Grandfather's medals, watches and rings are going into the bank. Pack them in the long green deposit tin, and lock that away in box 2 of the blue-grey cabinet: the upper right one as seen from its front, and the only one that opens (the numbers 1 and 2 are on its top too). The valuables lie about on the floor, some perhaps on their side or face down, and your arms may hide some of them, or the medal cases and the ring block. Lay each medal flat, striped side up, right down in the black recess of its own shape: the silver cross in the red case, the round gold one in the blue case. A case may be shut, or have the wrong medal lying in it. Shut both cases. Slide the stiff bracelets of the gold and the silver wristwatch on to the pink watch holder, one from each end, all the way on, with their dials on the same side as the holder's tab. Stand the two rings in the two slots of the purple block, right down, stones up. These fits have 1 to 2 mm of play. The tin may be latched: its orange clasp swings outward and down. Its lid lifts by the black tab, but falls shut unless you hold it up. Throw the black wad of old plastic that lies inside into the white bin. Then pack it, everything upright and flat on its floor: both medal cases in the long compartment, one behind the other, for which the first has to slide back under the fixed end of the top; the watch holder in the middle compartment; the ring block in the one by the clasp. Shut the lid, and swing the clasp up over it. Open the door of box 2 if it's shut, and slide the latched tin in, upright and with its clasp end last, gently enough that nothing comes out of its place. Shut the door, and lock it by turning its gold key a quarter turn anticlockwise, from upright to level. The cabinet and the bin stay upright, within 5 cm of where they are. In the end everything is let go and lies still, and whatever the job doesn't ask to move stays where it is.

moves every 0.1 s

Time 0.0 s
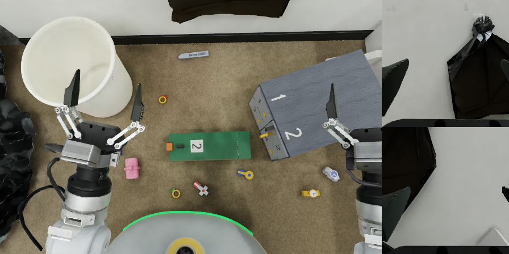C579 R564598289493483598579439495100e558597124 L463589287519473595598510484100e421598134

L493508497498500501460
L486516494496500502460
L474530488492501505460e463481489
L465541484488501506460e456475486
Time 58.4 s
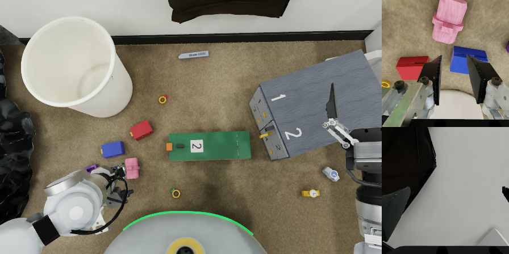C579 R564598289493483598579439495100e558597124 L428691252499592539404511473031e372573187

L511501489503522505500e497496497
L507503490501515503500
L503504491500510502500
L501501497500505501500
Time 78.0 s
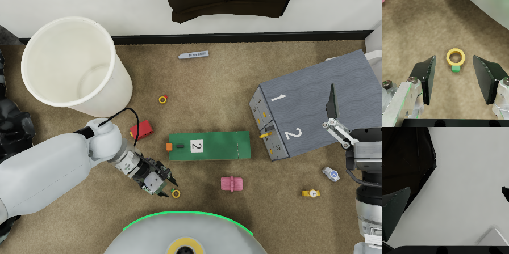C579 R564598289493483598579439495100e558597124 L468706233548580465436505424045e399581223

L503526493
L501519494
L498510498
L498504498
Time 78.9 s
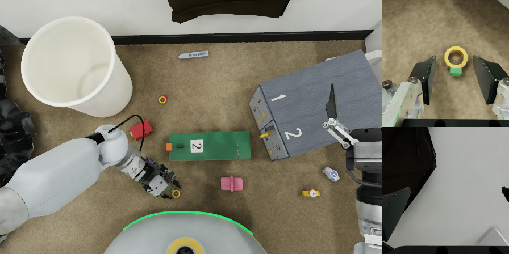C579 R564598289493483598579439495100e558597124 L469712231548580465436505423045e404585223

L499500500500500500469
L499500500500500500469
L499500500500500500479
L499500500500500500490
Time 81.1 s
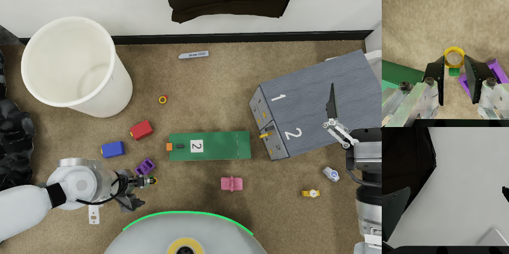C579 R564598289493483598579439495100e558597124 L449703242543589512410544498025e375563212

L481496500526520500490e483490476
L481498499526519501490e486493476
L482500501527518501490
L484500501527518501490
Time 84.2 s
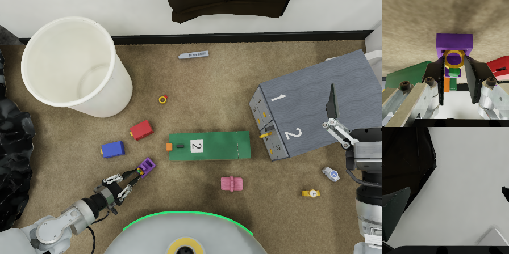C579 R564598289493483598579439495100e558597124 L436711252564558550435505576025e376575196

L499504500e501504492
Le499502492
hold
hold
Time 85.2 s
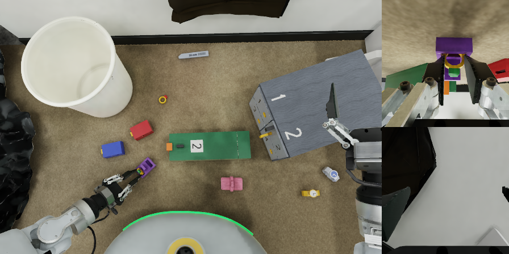C579 R564598289493483598579439495100e558597124 L436712252564558550435505576025e376576195

L500500500500501500522
L500500500500501500522
L499500501500500500517
L499500501500500500505
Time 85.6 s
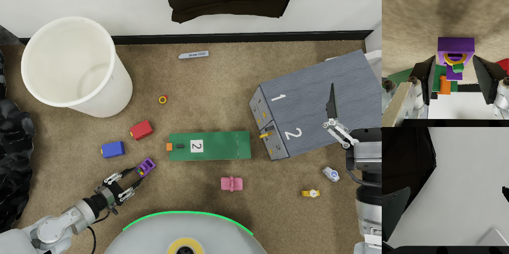C579 R564598289493483598579439495100e558597124 L436712252564558550436505576045e376575195

hold
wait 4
L497491498
L494482495
L494475498499498501500
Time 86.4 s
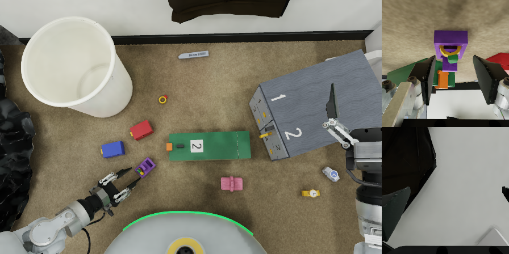C579 R564598289493483598579439495100e558597124 L433707251563559550435505576045e373572194

L498472502497497501500
L509474525496494500500e489484497
L514478548495491501500e497494504
L522482564496490501500
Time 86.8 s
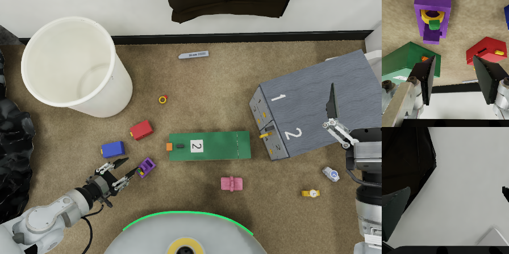C579 R564598289493483598579439495100e558597124 L434700262555566551427508568045e370566195

L524487569496490501500
L526491570496491501500
L524493570497491502500
L520497569497491504500
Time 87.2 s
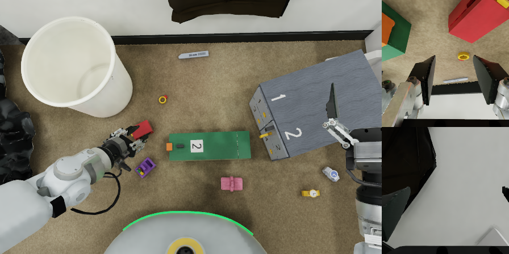C579 R564598289493483598579439495100e558597124 L444698288545572553418509557045e378572206

L521500567497491504500
L518503558497491503500
L514506548497492503500
L507509531498494504500
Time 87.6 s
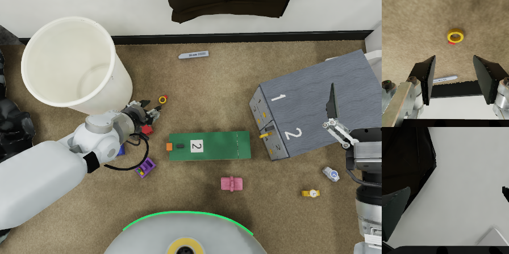C579 R564598289493483598579439495100e558597124 L452699308535576554412507546045e390579217

L505508521499496503500e521512510
L502506509
L500503502
L500503497
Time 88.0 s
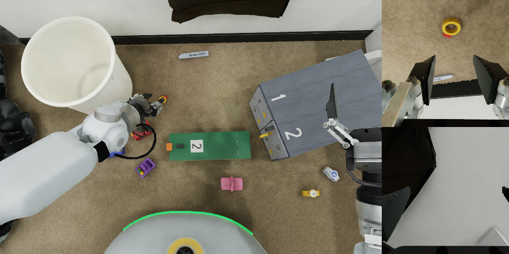C579 R564598289493483598579439495100e558597124 L453701312532577555410506544045e395581219

L501503497
L501502497
L501502498
L501501499
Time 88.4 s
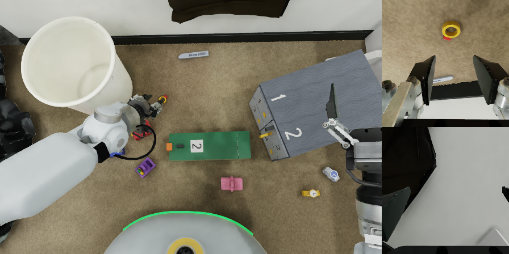C579 R564598289493483598579439495100e558597124 L452701312532577555410506544045e396582219

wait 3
L502509501500496500500
L502518503500491500500
L504527503499489499500
L502531505499489500500
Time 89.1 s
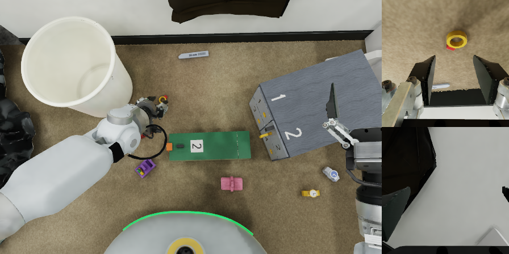C579 R564598289493483598579439495100e558597124 L455709313526577558406506533045e403586219

L498526506500493501500
L497519505
L494510504
L495503502
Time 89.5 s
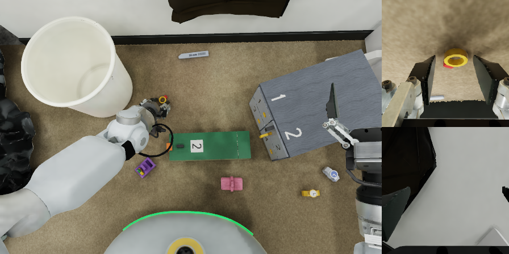C579 R564598289493483598579439495100e558597124 L455715314523578559405506529045e411590220

hold
hold
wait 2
L499499501500500500468
L499499501500500500468
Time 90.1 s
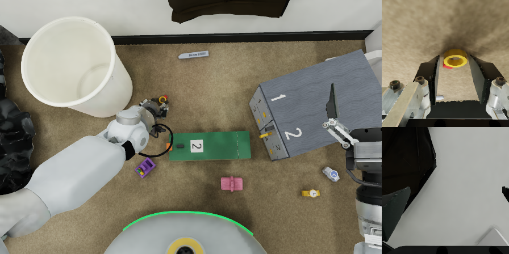C579 R564598289493483598579439495100e558597124 L455715314523578559405506529031e410590220

L500499501500500500478
L500500501500500500490
L500500501500500500490
L499500500500500500490
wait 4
L500490500
L500480500
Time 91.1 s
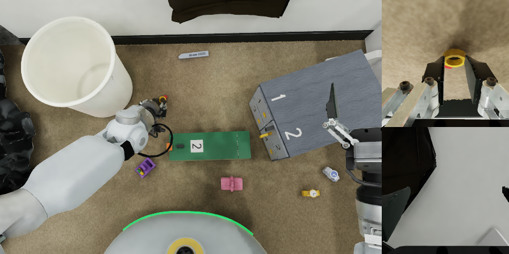C579 R564598289493483598579439495100e558597124 L454714314523578558405506530025e409590220

L497473494501507499490
L496471488501514498490
L481477466501524500490
L476481450501532499490
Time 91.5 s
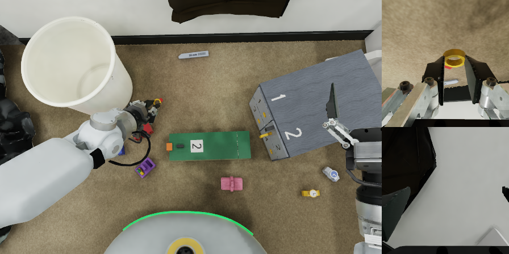C579 R564598289493483598579439495100e558597124 L452703309536576554413507549025e394581217

L467490438500532500490
L466494438500531501490
L469497436500530501490
L467499437500530501490
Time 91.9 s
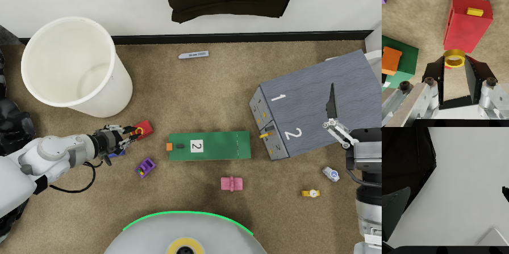C579 R564598289493483598579439495100e558597124 L437700282559576528450506587025e376566210

L465504437499531501490
L463507440499531502490
L465515452500529503490
L470521462500528502490
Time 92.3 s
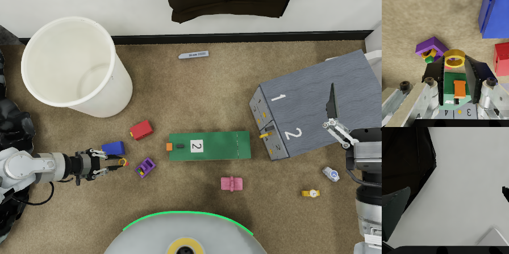C579 R564598289493483598579439495100e558597124 L424704260564577499494506600025e374563209

L483527480500518502490
L490530495500508502490
L497524497
L496519496
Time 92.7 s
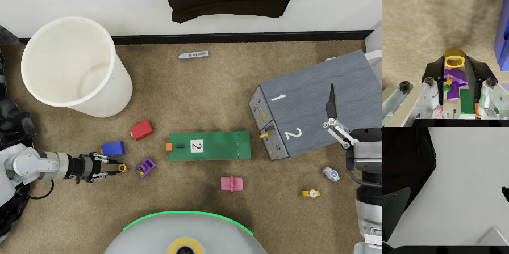C579 R564598289493483598579439495100e558597124 L421713258563577491507506600025e380570213

L496510497
L498504497
L500501498
L501501498
L501501498
L501501498
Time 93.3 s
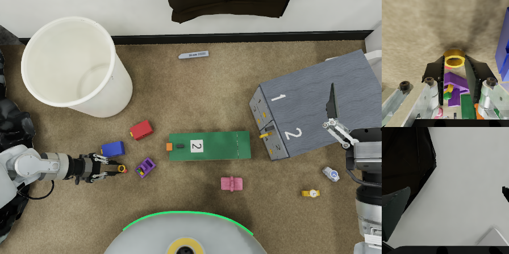C579 R564598289493483598579439495100e558597124 L420715258562578491507506600025e382572213

hold
hold
hold
hold
L500500500500500500522
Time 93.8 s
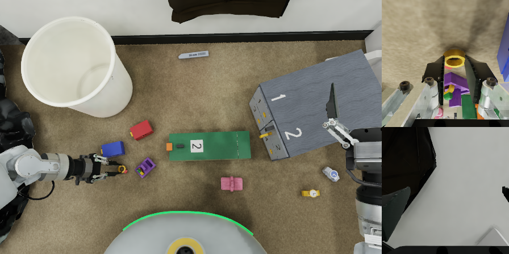C579 R564598289493483598579439495100e558597124 L421715258562578491507506600027e382572213

L500500500500500500522
L500500500500500500516
hold
hold
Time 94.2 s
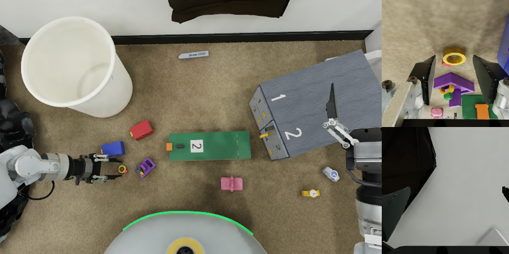C579 R564598289493483598579439495100e558597124 L421715258562578491507506600045e381571213

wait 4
L497490500
L494481500
L491477502500496500500
L494478502500492500500
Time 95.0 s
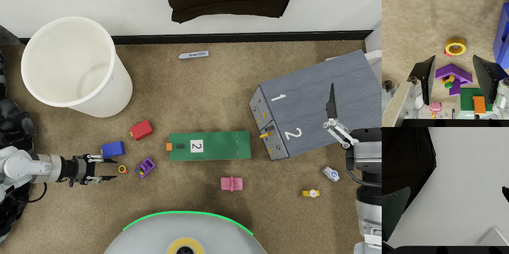C579 R564598289493483598579439495100e558597124 L418709257562578493503507600045e376566211

L500484500499482500500
L504489500498473500500
L506494495497469501500
L507495494496467501500
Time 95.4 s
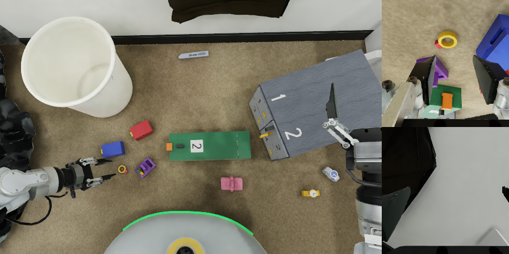C579 R564598289493483598579439495100e558597124 L416706257559579513468508594045e369560203

L509495497496466500500
L508496499496466500500
L508496499496466501500
L508496500496466502500
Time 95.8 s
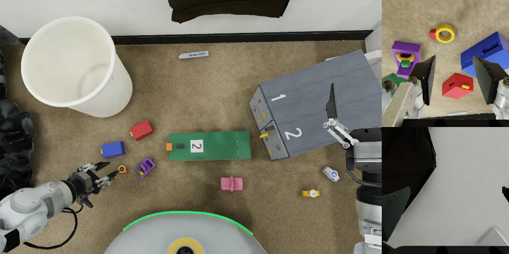C579 R564598289493483598579439495100e558597124 L416704255540583539420511559045e366560196

L509496501496467501500
L510496503496467501500
L510496503495467501500
L511495503495467500500
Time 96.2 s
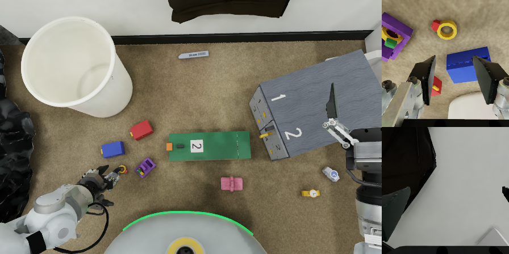C579 R564598289493483598579439495100e558597124 L418704254514587547401510511045e369565194

L509494505496466501500
L509494505497466502500
L510495504497466502500
L509496502498466502500
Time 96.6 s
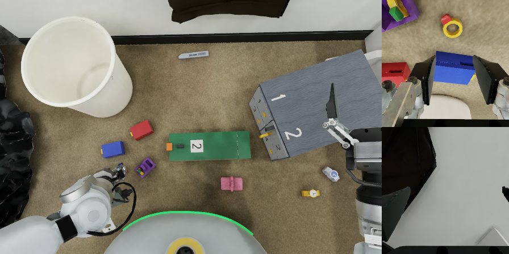C579 R564598289493483598579439495100e558597124 L421702253486589542409505459045e376576194

L509495500501467502500e526532497
L507497496502467503500e528532495
L507499491504472504500
L507499492507477505500
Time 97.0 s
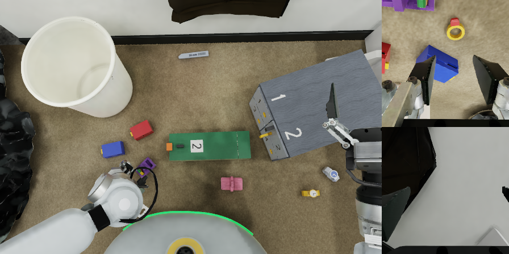C579 R564598289493483598579439495100e558597124 L426700250463586536435504424045e386587193

L504501492506485504500
L503502494504491502500e516516485
L499500498502495502500e509510486
L500501497
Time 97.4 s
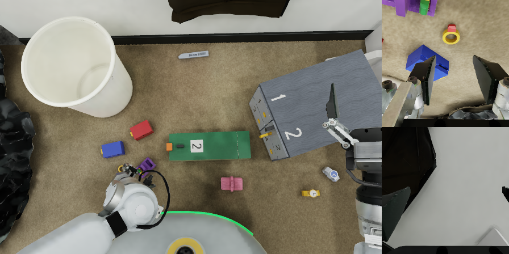C579 R564598289493483598579439495100e558597124 L427701248457583535444506417045e392593189

L498499502
L498499502
L498499502
L499499501
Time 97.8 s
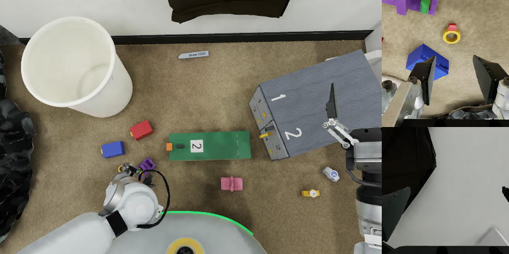C579 R564598289493483598579439495100e558597124 L427701248456583535445506417045e392593189

L499500501
hold
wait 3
L499509502
L497518503500502500500
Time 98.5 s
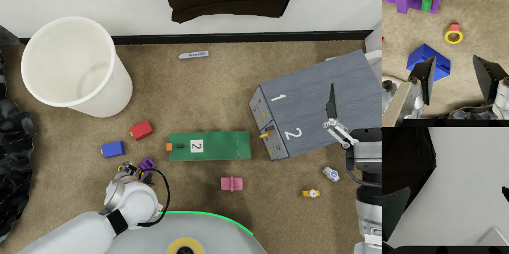C579 R564598289493483598579439495100e558597124 L427703249457582536444507417045e393594189

L494527502e514512488
L492532501e519515486
L493528497
L493519498
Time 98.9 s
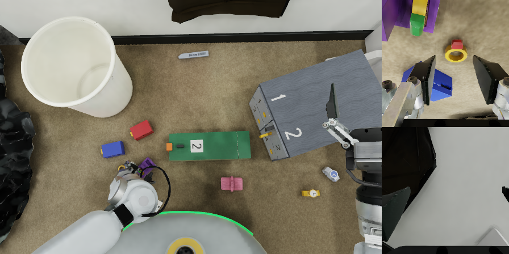C579 R564598289493483598579439495100e558597124 L424713251457582537443507418045e398598186

L497509499
L500504499e504503495
L502501500e503502495
L502501498
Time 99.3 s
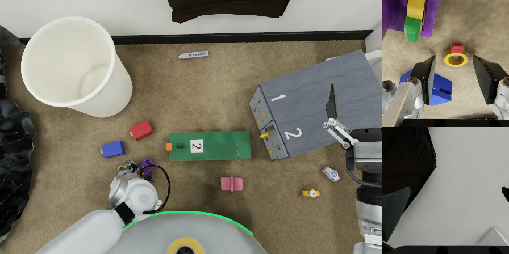C579 R564598289493483598579439495100e558597124 L424715251457583536444506418045e400599185

L501501498
hold
hold
L501500499500501500469
L501500499500501500469
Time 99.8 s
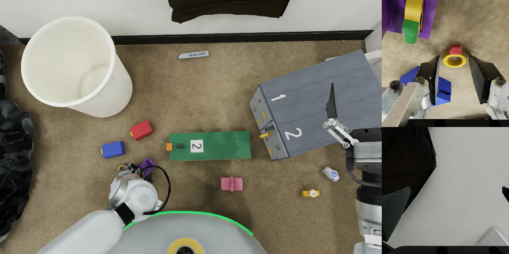C579 R564598289493483598579439495100e558597124 L424715250457583536443506418030e400599185

L500500500500500500478
L500500500500500500490
L500500500500500500490
L500500500500500500490
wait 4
L500491500
L500482500
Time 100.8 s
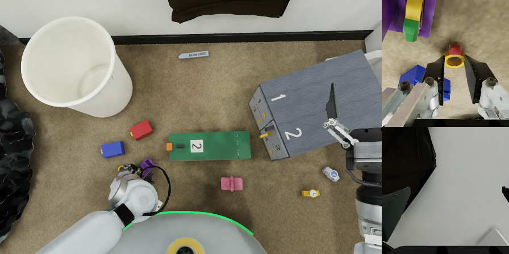C579 R564598289493483598579439495100e558597124 L424714250457583536443506418025e399598184

L501479503501498496490
L503481503501497492490e489495484
L506486507502492483490e488494476
L510491508503487476490
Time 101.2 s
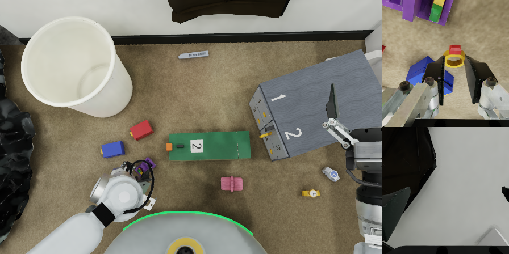C579 R564598289493483598579439495100e558597124 L428707251471590533452516414025e394595178

L507490513504485474490
L510490515504484472490
L511491515504484472490
L510492515503483473490
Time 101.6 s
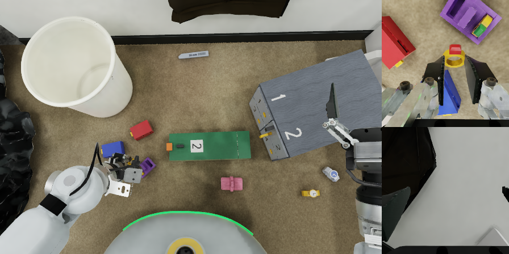C579 R564598289493483598579439495100e558597124 L437703257503594533483533407025e390593170

L510494512502482473490
L510496512503482473490
L512498508503482473490
L512499505502481473490
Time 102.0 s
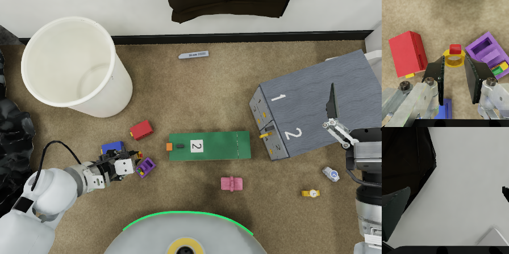C579 R564598289493483598579439495100e558597124 L444700262530587539516536408025e392594163

L510501500501481473490
L509503496501481474490
L505508489500481475490
L504510485499481476490
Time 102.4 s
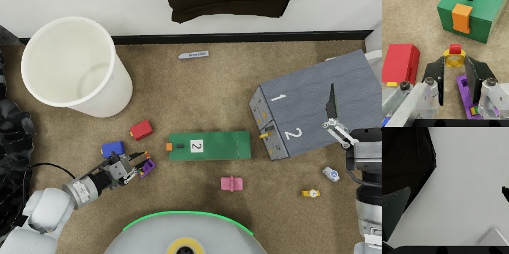C579 R564598289493483598579439495100e558597124 L451697262551570551552522418025e401598156

L498512484499484480490
L497512485499487483490
L495511488499490489490
L496509491499493493490
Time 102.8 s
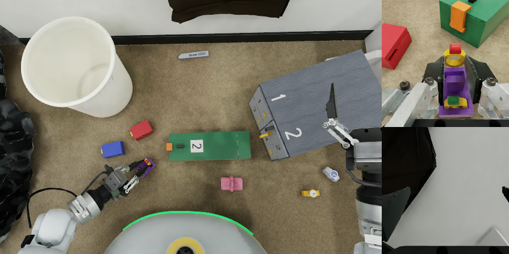C579 R564598289493483598579439495100e558597124 L450701257556557561571505430025e408600153

L497504496500496496490
L498502499
hold
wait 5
L499503501
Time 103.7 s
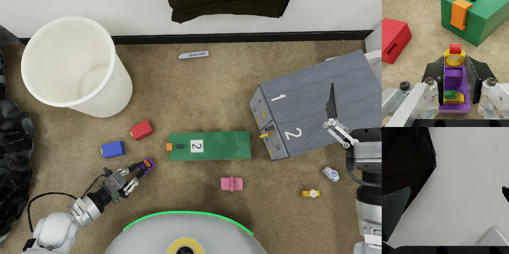C579 R564598289493483598579439495100e558597124 L450701256556556562573504431025e409601153

L499506501
L500506501500499500490
L501506500
L501507500500499500490
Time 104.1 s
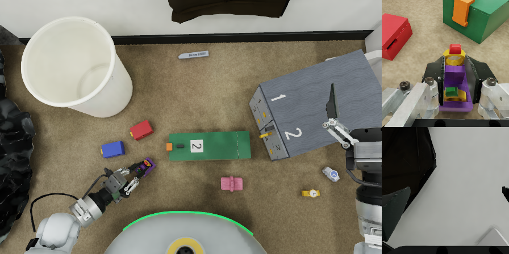C579 R564598289493483598579439495100e558597124 L449704257555555563574503433025e410602154

L500506501
L501506500
L501507500
L501507500
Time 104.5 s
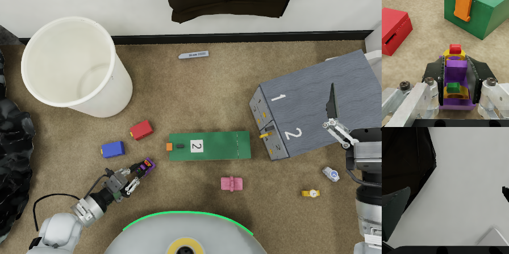C579 R564598289493483598579439495100e558597124 L449706257554555563574503433025e411603156

L501507500
L501504500
L501502500
hold
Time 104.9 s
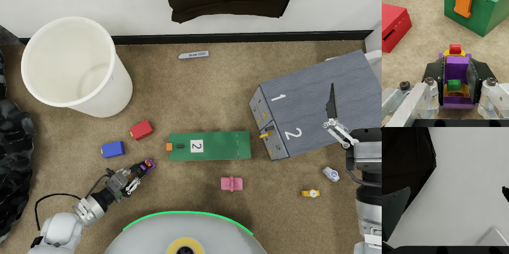C579 R564598289493483598579439495100e558597124 L449707257554555563574503433025e411603157

hold
L501501500500500500516
L501501500500500500516
L501500500500501500512
